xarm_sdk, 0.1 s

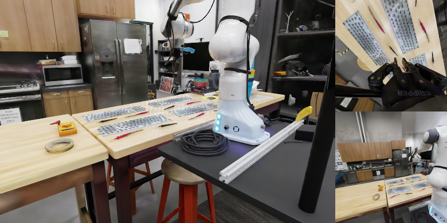R 489 -155 212, 3 3 -100, -82 58 -1, 26. Camera -413 720 358, 71 -64 -29, -67 -74 -1
arm.set_servo_cartesian([488.8, -155.4, 212.3, -179.4, 2.3, -125.4])
arm.set_gripper_position(248)

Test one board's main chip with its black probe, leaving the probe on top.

arm.set_servo_cartesian([507.5, -149.7, 127.3, -179.6, 1.1, -102.4])
arm.set_gripper_position(254)
